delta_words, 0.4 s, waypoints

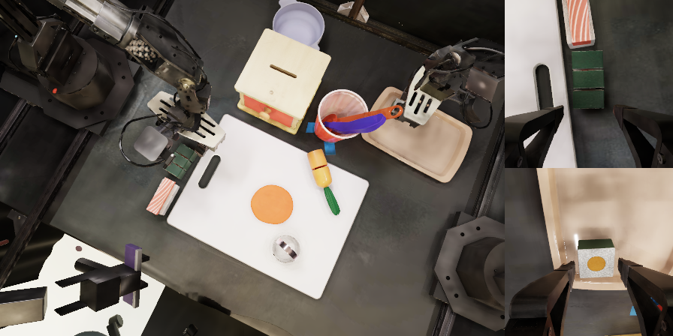R 332 674 272, 0 100 0, -48 0 -88, 44. L -134 665 182, -19 94 -28, -83 -1 55, 56. Camera 707, 0 98 19, 100 0 0

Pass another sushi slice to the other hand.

R up 25 tipaway 0 open 14 L left 4 down 18 near 6 cw 1 close 40
